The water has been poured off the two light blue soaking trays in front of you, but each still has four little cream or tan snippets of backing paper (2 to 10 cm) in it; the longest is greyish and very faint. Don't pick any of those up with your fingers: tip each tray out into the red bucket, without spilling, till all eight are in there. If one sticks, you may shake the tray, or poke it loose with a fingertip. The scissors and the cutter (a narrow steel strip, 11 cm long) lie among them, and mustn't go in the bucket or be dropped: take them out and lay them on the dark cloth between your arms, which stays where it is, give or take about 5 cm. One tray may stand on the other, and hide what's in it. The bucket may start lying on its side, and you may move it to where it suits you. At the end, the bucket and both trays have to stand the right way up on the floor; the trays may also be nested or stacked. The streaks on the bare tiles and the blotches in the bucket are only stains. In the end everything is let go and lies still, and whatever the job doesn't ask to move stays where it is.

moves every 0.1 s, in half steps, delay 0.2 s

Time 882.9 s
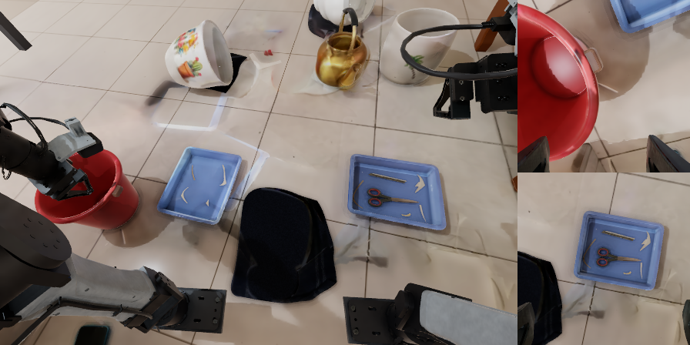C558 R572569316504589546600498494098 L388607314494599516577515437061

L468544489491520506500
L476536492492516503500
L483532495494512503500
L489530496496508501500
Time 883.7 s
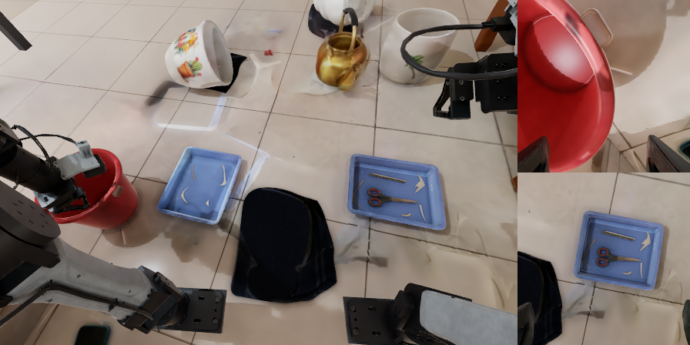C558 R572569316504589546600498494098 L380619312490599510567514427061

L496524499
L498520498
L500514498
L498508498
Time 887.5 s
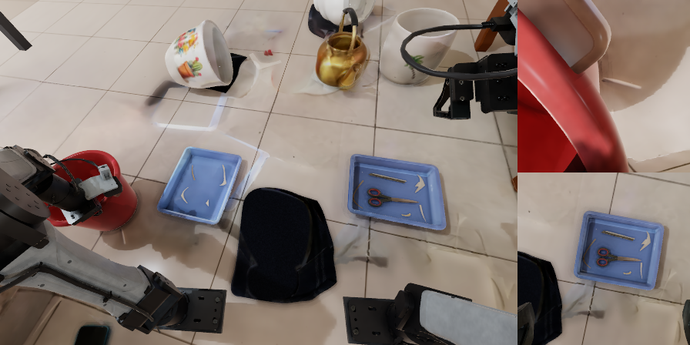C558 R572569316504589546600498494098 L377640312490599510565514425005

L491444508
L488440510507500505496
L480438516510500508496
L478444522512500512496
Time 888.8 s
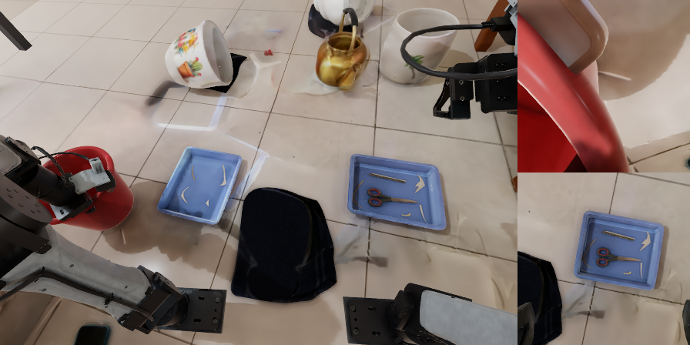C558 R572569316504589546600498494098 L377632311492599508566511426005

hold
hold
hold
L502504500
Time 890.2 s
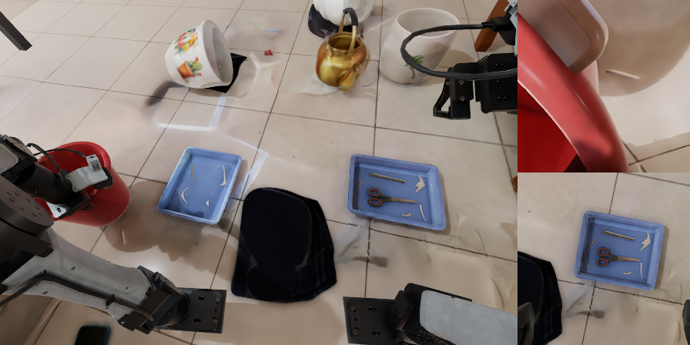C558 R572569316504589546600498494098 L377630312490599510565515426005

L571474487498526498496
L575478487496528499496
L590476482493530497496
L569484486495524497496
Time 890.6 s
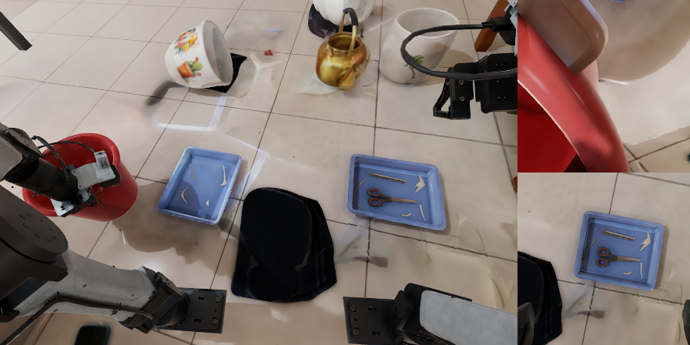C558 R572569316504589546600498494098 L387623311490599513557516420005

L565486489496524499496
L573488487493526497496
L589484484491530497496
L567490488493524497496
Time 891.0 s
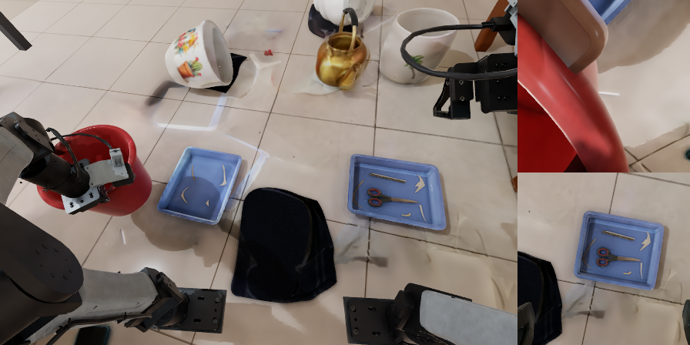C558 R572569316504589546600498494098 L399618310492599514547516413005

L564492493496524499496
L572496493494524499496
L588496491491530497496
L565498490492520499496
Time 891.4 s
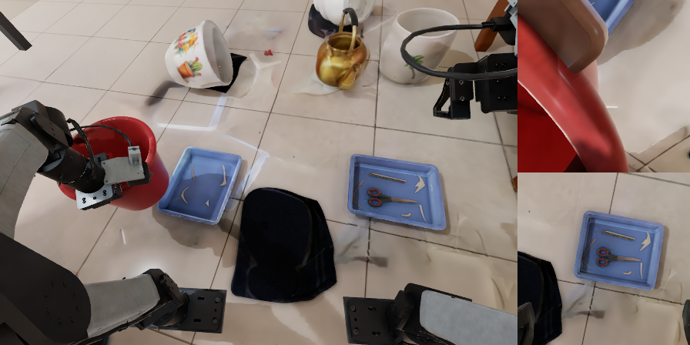C558 R572569316504589546600498494098 L411614311494599516534517407005

L562502495492518499496
L569504498492518499496
L581504500492524499496
L559504498492516501496
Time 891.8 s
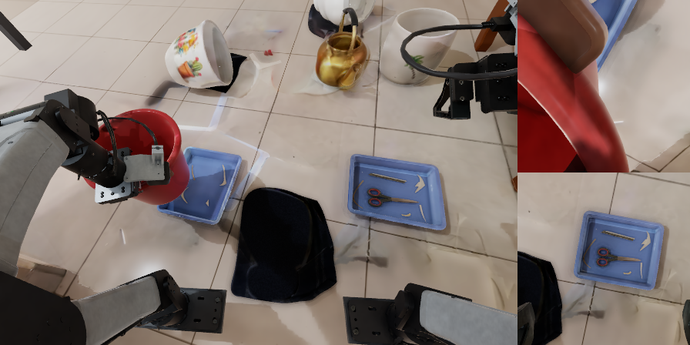C558 R572569316504589546600498494098 L423611312497599516519517403005

L557506502492516501496
L562506507492516503496
L575506513494522503496
L553506513494516503496
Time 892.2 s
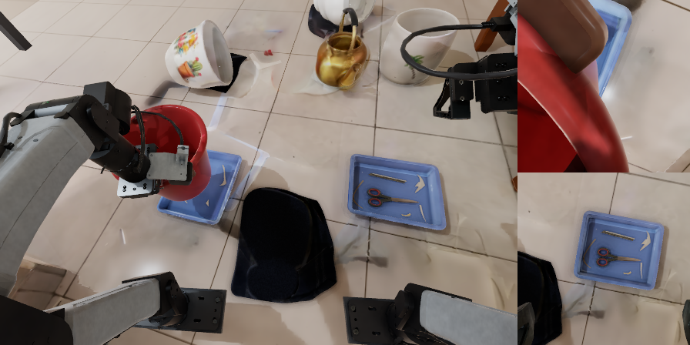C558 R572569316504589546600498494098 L435611314500599516505516401005

L551510522494514503496
L557512535495516505496
L571512544497522505496
L553506537499516504496
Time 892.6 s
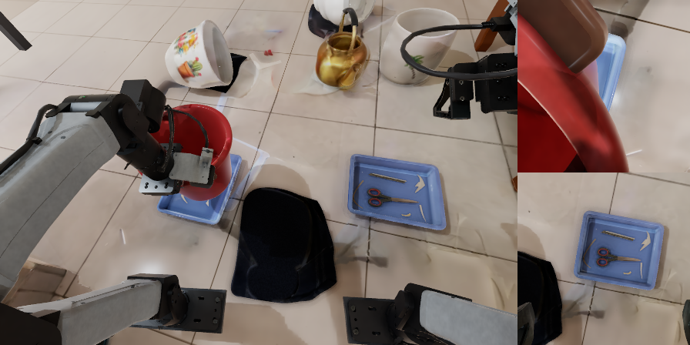C558 R572569316504589546600498494098 L447612315502599514493514401005

L551510538499516504496
L556514541499518504496
L570520551501522504496
L552516540499516504496
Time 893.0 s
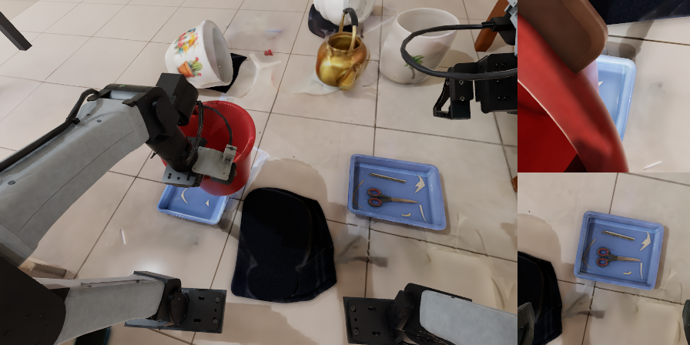C558 R572569316504589546600498494098 L457614319504599513481514403005

L552518540499516506496
L557522545499518506496
L568528553501522504496
L550522542501518504496
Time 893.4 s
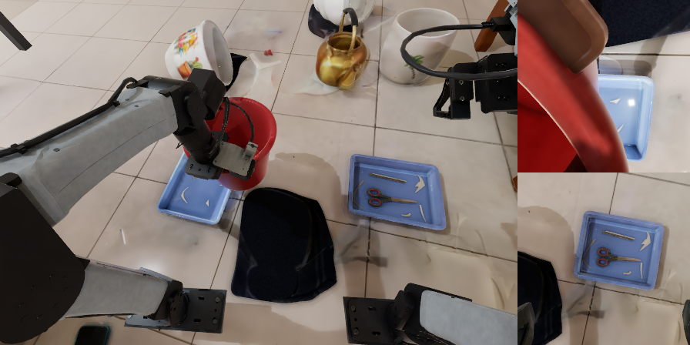C558 R572569316504589546600498494098 L467617325505599513471514405005

L550524540499518504496
L557528545499522504496
L571536555501526504496
L554532541499522504496
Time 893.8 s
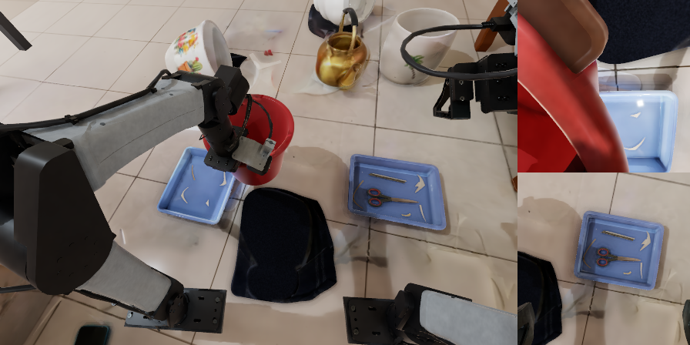C558 R572569316504589546600498494098 L476620331506599512463514408005

L552532540499522504496
L555534545501524504496
L566540553501528504496
L551536538499522504496
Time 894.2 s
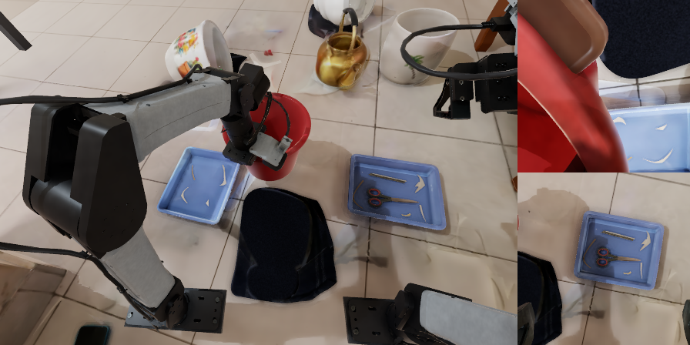C558 R572569316504589546600498494098 L485625338507599512454514412005

L546538532499522504496
L540538533499520504496
L543540535500518502496
L533534525500516502496
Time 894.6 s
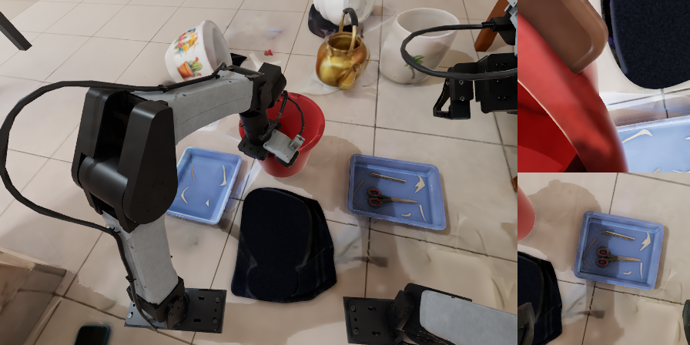C558 R572569316504589546600498494098 L493630344508599511446514417005

L525534516498512502496
L521534513498512502496
L521536515498510502496
L518534509498510502496
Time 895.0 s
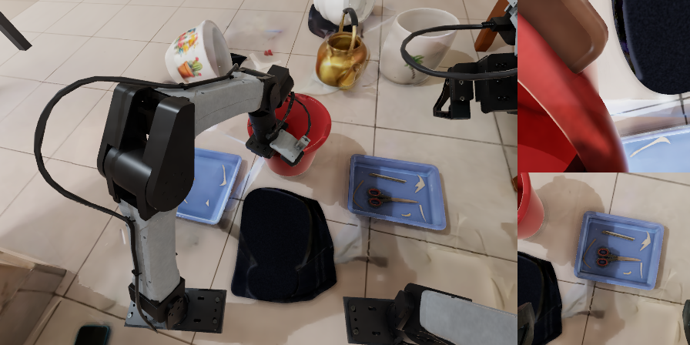C558 R572569316504589546600498494098 L497634347508599511442514420005

L516532507498508502496
L513530504498508502496
L511532502498506502496
L508534499496506503496
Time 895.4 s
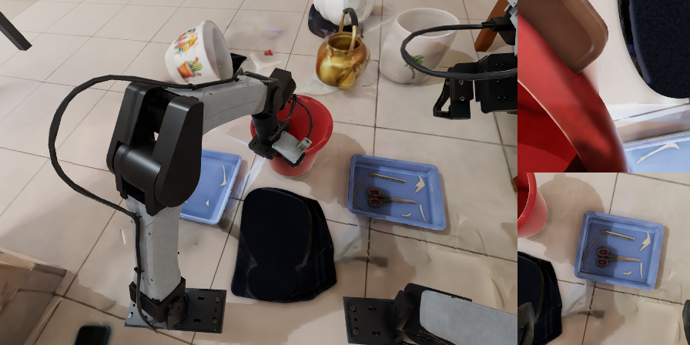C558 R572569316504589546600498494098 L498637349508599512441514421005

L505536495495506505496
L503540491493506505496
L503538491493506505496
L503534491495506505496
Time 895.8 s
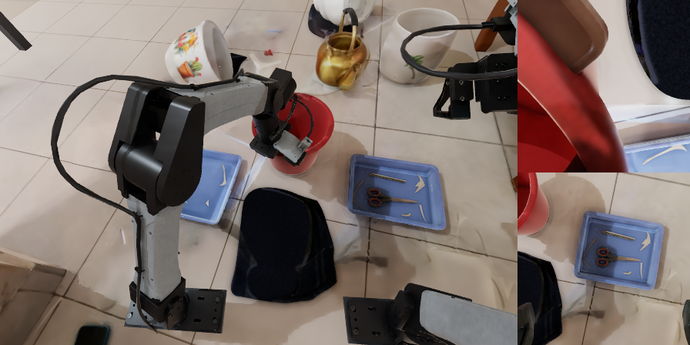C558 R572569316504589546600498494098 L499637350509599513441516421005

L502532489495506505540
L502530489493506505540
L497532482491506508530
L497532480489506508507
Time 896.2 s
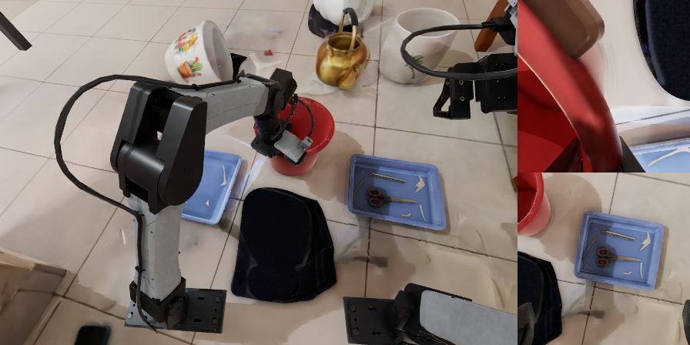C558 R572569316504589546600498494098 L500638351510598515441518421032

L495532481489506508500
L493532485491504506500
L494524491493502505500
L495514493
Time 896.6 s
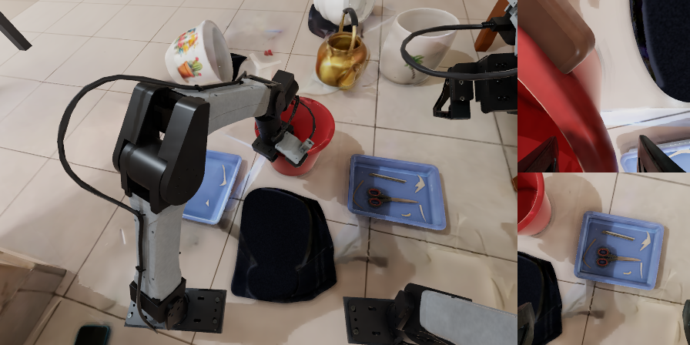C558 R572569316504589546600498494098 L501639350510599514439517422050

L497506496
hold
hold
hold
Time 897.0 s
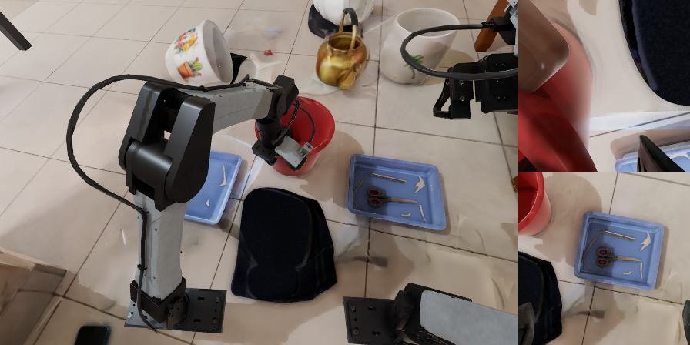C558 R572569316504589546600498494098 L500642349508599511438514422050

L500490502
L500480502502500500500
L501456506506500497500
L501434506508500497500
L494412503509496496500
L491392504511492494500
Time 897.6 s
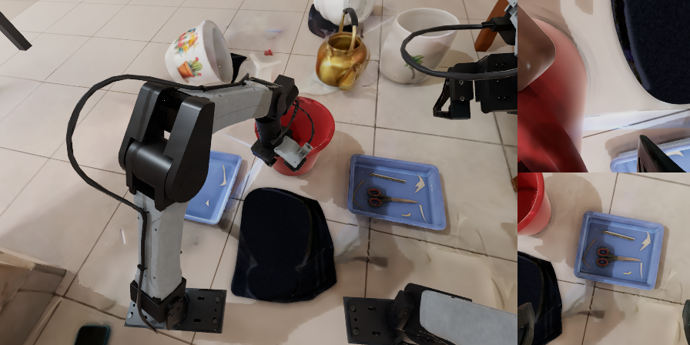C558 R572569316504589546600498494098 L499641348506599508438510422050

L473392499513482496500
L459402495516472497500
L441430490516458501500
L420458482513448506500
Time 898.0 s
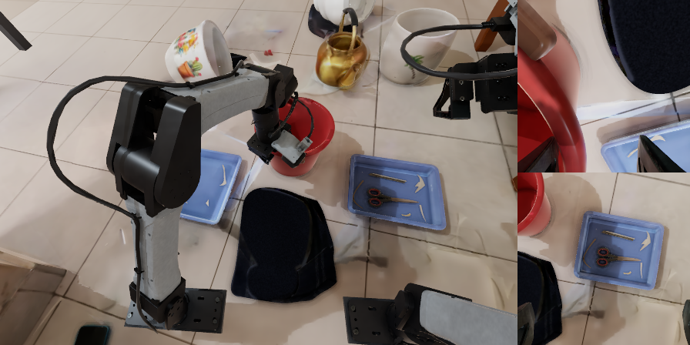C558 R572569316504589546600498494098 L497631345505600507439509421050

L409482478510442508500
L409488480510438510500
L418488484514438510500
L422488485516436509500
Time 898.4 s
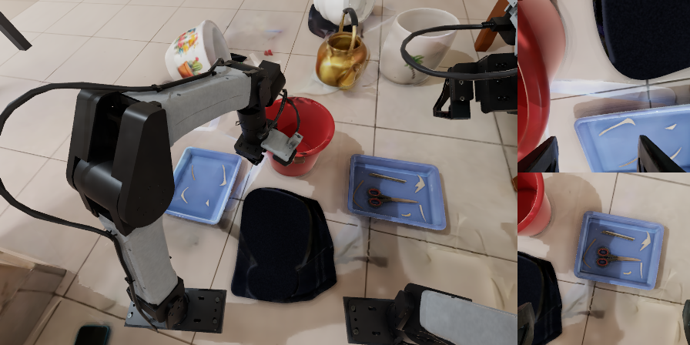C558 R572569316504589546600498494098 L488627341500599510456509411050

L427490487516436509500
L427494487516434509500
L431500488518434509500
L435502487518436509500
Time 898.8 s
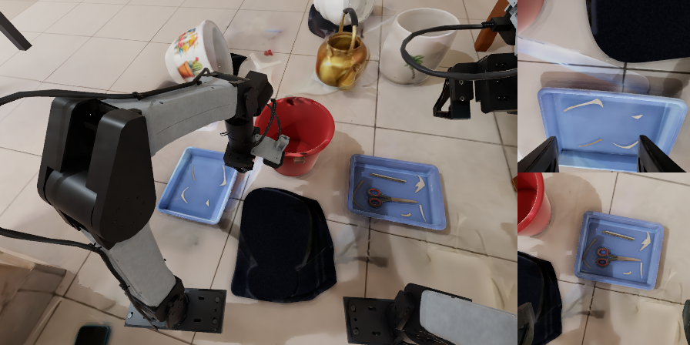C558 R572569316504589546600498494098 L478628337491599511481509402050

L439504488518436509500
L443504490518436509500
L445506489518434509500
L450508491518434509500
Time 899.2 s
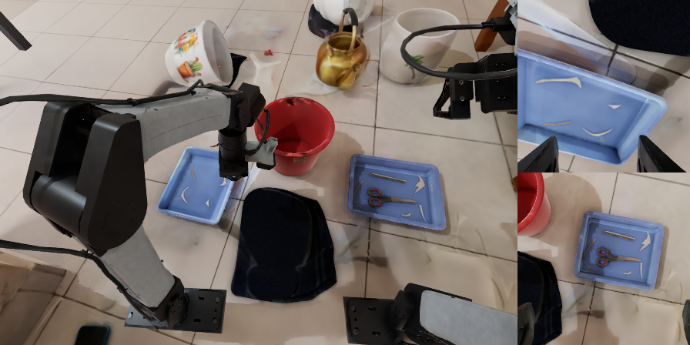C558 R572569316504589546600498494098 L470632333483598511508512401050

L454510492518434511500
L458514491518434511500
L462520491516434511500
L463528488515434514500
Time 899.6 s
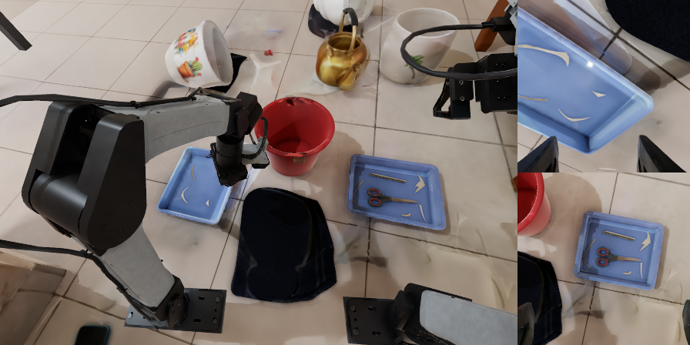C558 R572569316504589546600498494098 L465634331476597509534517407050

L469534487513434514500
L471536485511436514500
L477534486511436514500
L481530487511436514500
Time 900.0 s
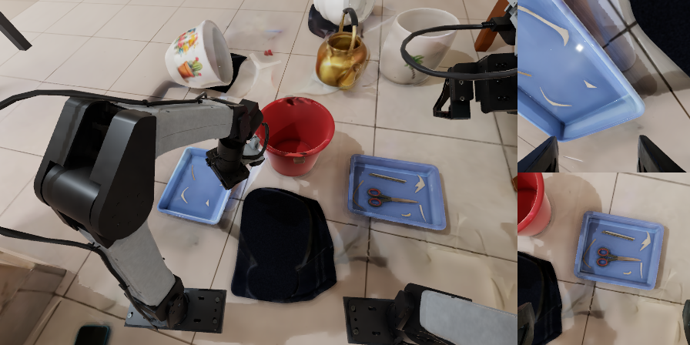C558 R572569316504589546600498494098 L462638330469595505558523422050

L490528490513436514500
L500522498515438514500
L507516507519440513500
L510516510519440513500
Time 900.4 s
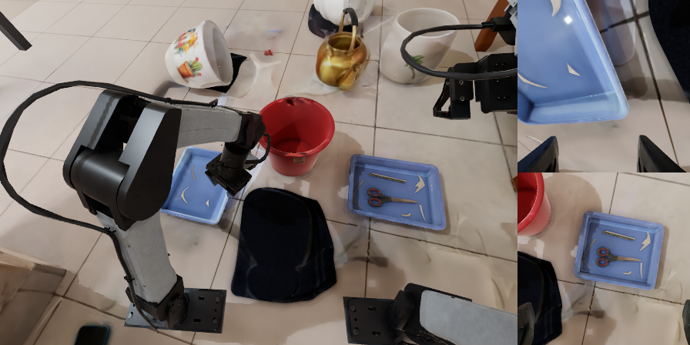C558 R572569316504589546600498494098 L461645326463593495576527441050

L509522515516448511500
L505526517514458510500
L500520514512468508500
L498514513511478504500
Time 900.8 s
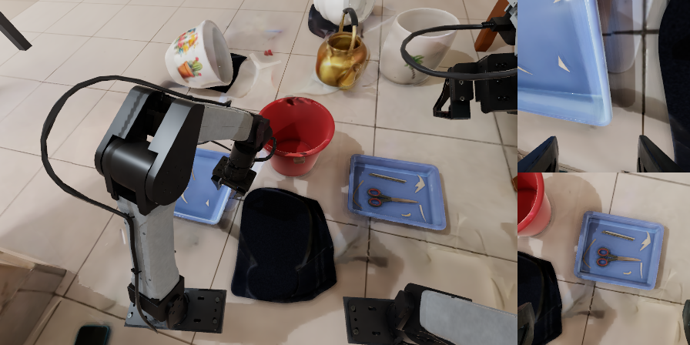C558 R572569316504589546600498494098 L463649326460591489587534463050

L497512515509486503500
L497512517509490503500
L495514519509490503500
L495510519508492501500
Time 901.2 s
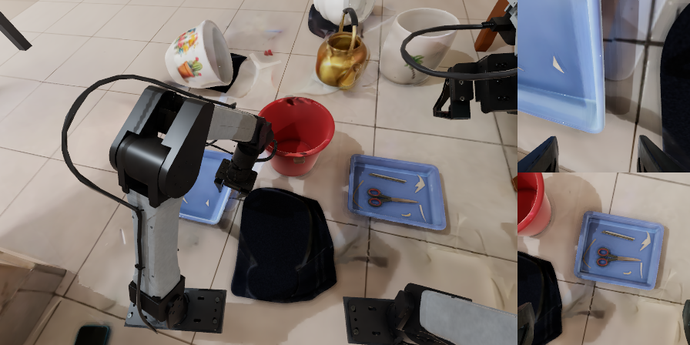C558 R572569316504589546600498494098 L463652327459590487588536471050

L494510521508492501500
L494510521508494501500
L493510519508494501500
L493504516506494501500
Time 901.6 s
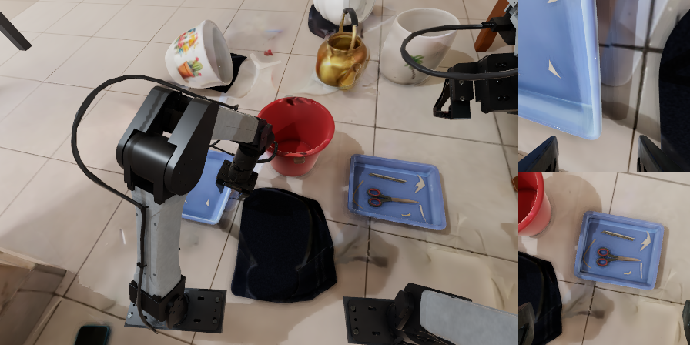C558 R572569316504589546600498494098 L463655327458590486589536471050

L493500516506494501500
L493498516508494501500
L493498516508494501500
L490498514507494503500
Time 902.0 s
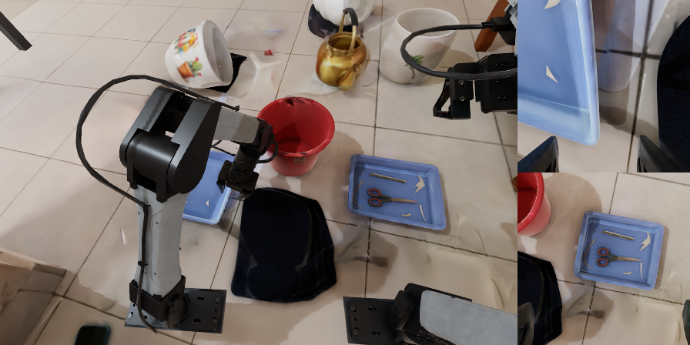C558 R572569316504589546600498494098 L464656328459590487589536471050

L492498510507494503500
L494498509507496503500
L495498507
L494498503
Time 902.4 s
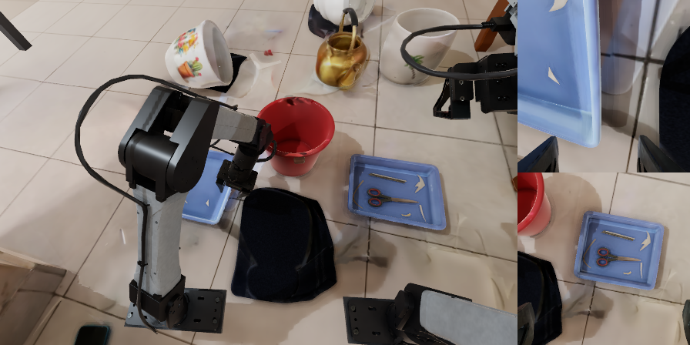C558 R572569316504589546600498494098 L463656329459590487589537474050

L496498503
hold
hold
hold
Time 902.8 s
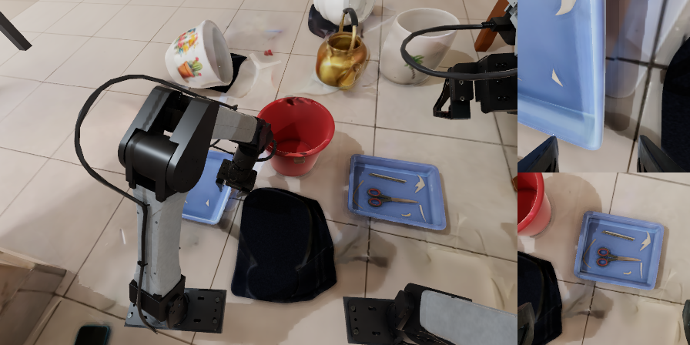C558 R572569316504589546600498494098 L462656329458590488589538475050

hold
L496510501
L492520501
L482538501498502500500
L473556495492504501500
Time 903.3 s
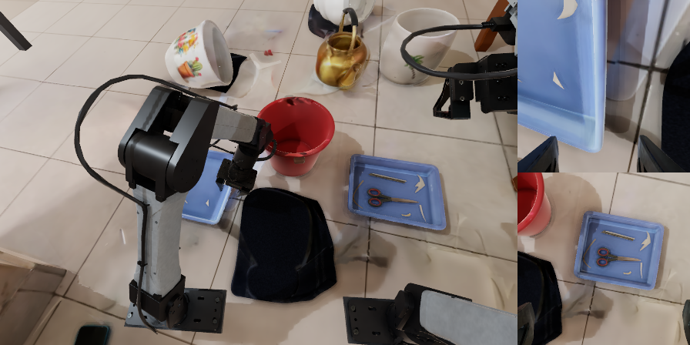C558 R572569316504589546600498494098 L463656331459590490589538476050

L467566486489506504500
L466566478487506504500
L469560473487508504500
L472558466483508505500
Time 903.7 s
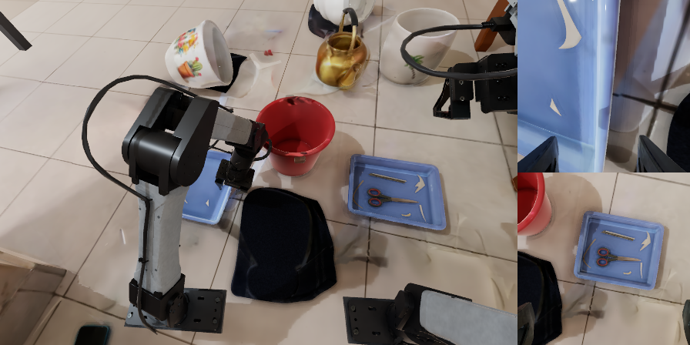C558 R572569316504589546600498494098 L460663335461592493590537480050

L479544471487508504500
L484530478490506502500
L488520478490506502480
L488514478490506502480
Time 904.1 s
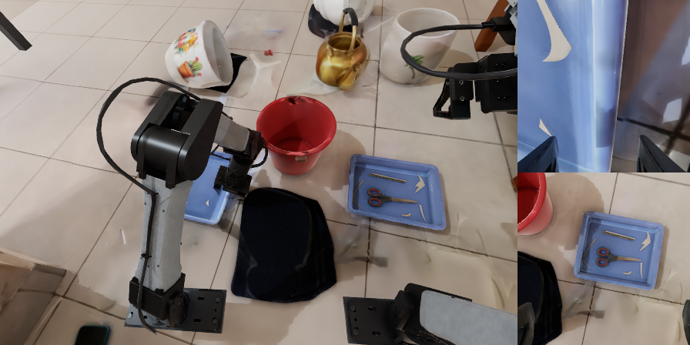C558 R572569316504589546600498494098 L457670334460591492590538478050

L490514477489506504491
L492512475489506504500
L492512477490504502500
L495510481492504501500
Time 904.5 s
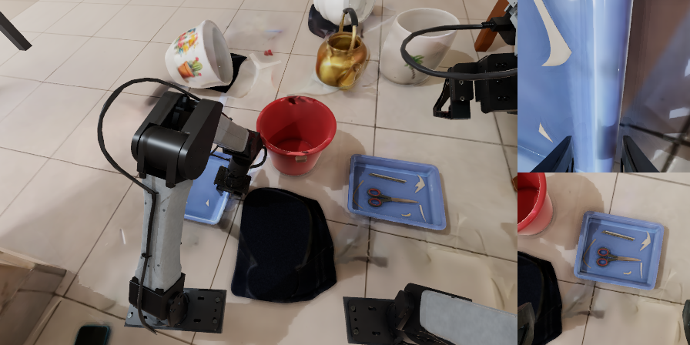C558 R572569316504589546600498494098 L457671334460591492590538478031

L495508481492504501470
L495506485494504501470
L499504492496502501492
L498504490496502501492
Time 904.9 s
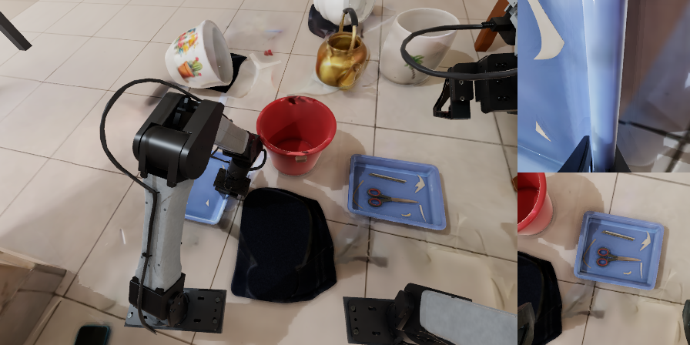C558 R572569316504589546600498494098 L456672333459591490589538476010

L499504492496502501492
L499504492
L499504492
L499504492
L499504492
L499490492
L501478494
L501466494
L502456500
L505458507506498497492
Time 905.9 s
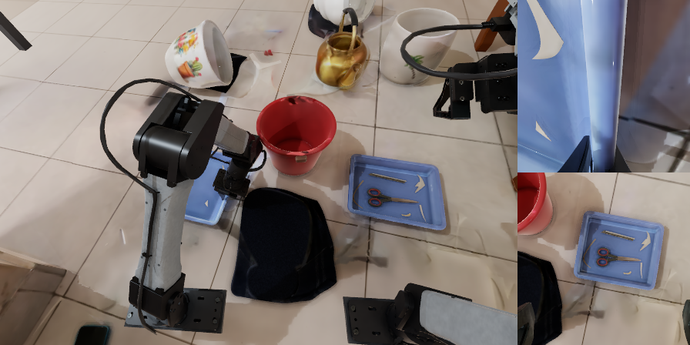C558 R572569316504589546600498494098 L455671331458590488589539474010

L509462517509498494492
L510464523511498494492
L512464524511498494492
L512466524511498494492
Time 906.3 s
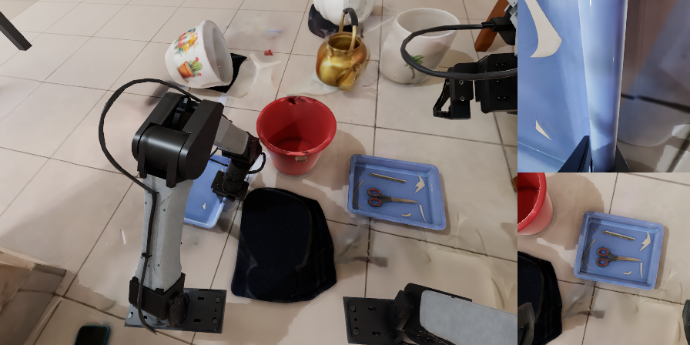C558 R572569316504589546600498494098 L454670329456589485588539472010

L512466524513498494492
L511468528513496496492
L508474525512496498492
L503484520510498500492
